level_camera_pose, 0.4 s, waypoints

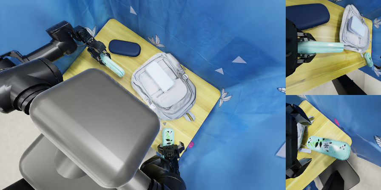R 170 805 -194, 17 96 23, -97 21 -16, 107. L -230 774 318, 37 86 -36, -64 -5 -77, 42. Camera 893, 0 99 13, 100 0 0
R543701202517596523403521484107 L443694329537586464436495423042

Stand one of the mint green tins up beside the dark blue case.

R541704193504599514400503503106 L439701332530589466432494427036
